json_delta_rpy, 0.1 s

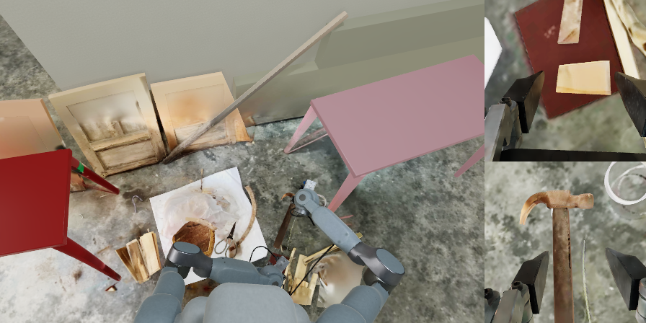R 543 -258 158, 27 -10 -96, -34 -94 0, 51. L 242 -158 41, 22 -18 -96, -62 -79 1, 60. Camera 67 22 1544, 44 1 -90, 5 -100 2

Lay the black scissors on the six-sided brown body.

{"left": {"position": {"x": 10.1, "y": 9.8, "z": 19.2}, "rotation": {"roll": 0.3, "pitch": 0.3, "yaw": 1.2}, "grip": 0.60}}
